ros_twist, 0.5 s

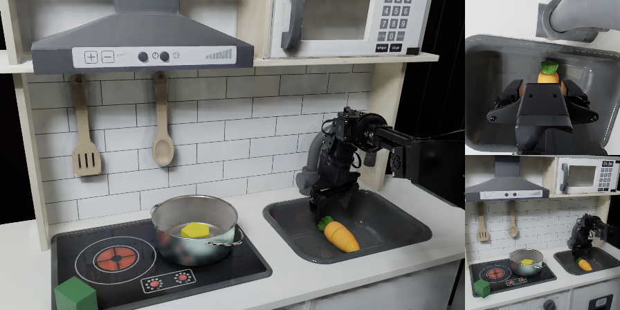R 388 -144 15, 15 -7 -99, 7 -99 8, 51. Camera -99 289 356, 83 -41 -38, -42 -90 4

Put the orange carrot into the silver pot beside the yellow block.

twist: {linear: {x: 0.002, y: -0.015, z: -0.016}, angular: {x: -0.02, y: 0.05, z: 0.02}}
gripper: {position: 0.052}
